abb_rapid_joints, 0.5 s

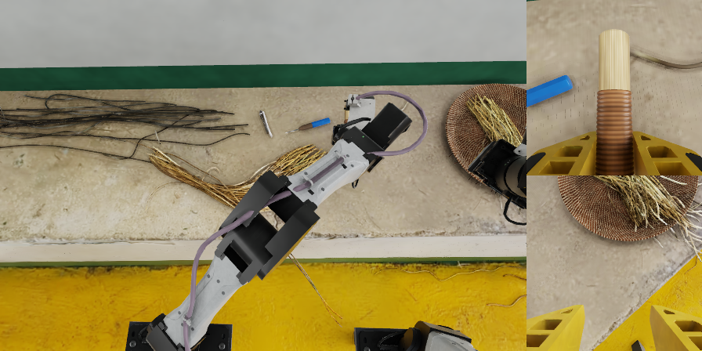R joints -14 76 73 -59 13 22, 298 -342 222, 39 -33 -86, -64 -77 1, 43. L joints -45 140 111 -30 -25 -35, 465 -132 42, 64 -4 -76, -5 -100 0, 20. Camera 61 59 787, 37 1 -93, 2 -100 0
T_ROB_R: MoveAbsJ [-14.0,76.1,73.5,-59.2,13.4,22.4], vmax, fine, tool0;
T_ROB_R: g_MoveTo 43.0;
T_ROB_L: MoveAbsJ [-44.8,139.5,111.3,-29.7,-24.8,-34.6], vmax, fine, tool0;
T_ROB_L: g_MoveTo 19.8;

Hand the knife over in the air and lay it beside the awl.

T_ROB_R: g_MoveTo 44.3;
T_ROB_L: MoveAbsJ [-44.9,140.8,108.4,-27.3,-25.0,-34.4], vmax, fine, tool0;
T_ROB_L: g_MoveTo 0.0;
